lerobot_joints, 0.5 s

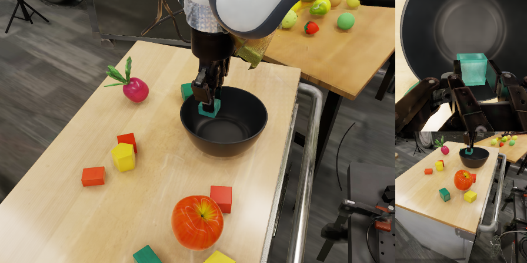R joints -12 3 0 -127 -2 131 -4, 524 -117 82, -1 -3 -100, 13 99 -3, 33. Camera 389 438 549, 20 -69 -69, -96 -28 0
{"j1.pos": -12.5, "j2.pos": 3.5, "j3.pos": 0.4, "j4.pos": -126.7, "j5.pos": -1.8, "j6.pos": 131.5, "j7.pos": -4.0, "grip.pos": 38}

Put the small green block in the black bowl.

{"j1.pos": -13.0, "j2.pos": 7.2, "j3.pos": 0.6, "j4.pos": -127.9, "j5.pos": 0.7, "j6.pos": 136.4, "j7.pos": -7.2, "grip.pos": 0}
